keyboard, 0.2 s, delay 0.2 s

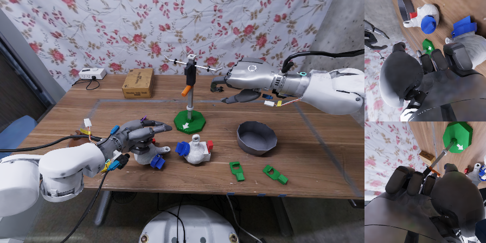R 117 316 420, -39 80 47, 62 60 -51, 31, tips -40 -140 236, -40 -180 235, -13 -138 139, 5 -143 129, 24 -148 124. L -53 386 332, 97 22 14, -25 69 68, 41, tips -59 142 226, -58 193 226, -25 148 130, -6 152 122, 12 163 111. Camera 538, -1 73 69, 100 1 0

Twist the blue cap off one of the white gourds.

R> z3 L> d11 f11 w2 q2 j3 z3
